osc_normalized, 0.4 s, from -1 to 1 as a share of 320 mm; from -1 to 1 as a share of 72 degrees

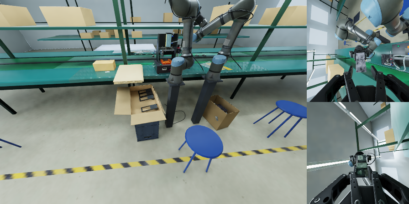R 339 35 1348, 30 75 59, -3 62 -78, 39. L 371 89 1390, -22 -75 -62, -1 64 -77, 62. Camera -926 608 1254, 77 -13 -63, -17 -99 0

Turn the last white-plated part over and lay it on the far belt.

[0.000, 0.000, 0.000, 0.000, 0.000, 0.000, 1.00, 0.001, 0.006, 0.005, 0.000, 0.000, 0.000, -0.42]
